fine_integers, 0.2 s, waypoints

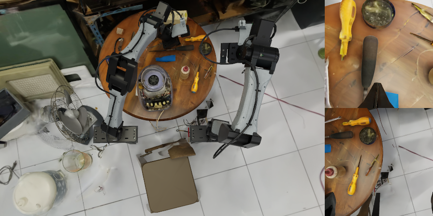R 279 -270 303, 47 2 -88, 2 -100 -1, 98. L 419 -71 98, 2 -59 -81, -98 -17 11, 0. Camera -89 2 1104, 19 0 -98, -1 -100 0
27859,-26970,30288,-30334,-245,-7582,9820,41920,-7090,9774,20248,-16396,5545,0

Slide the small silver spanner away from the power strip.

27856,-26968,30288,-30334,-246,-7580,9820,44603,-7087,12387,20135,-16448,6902,0
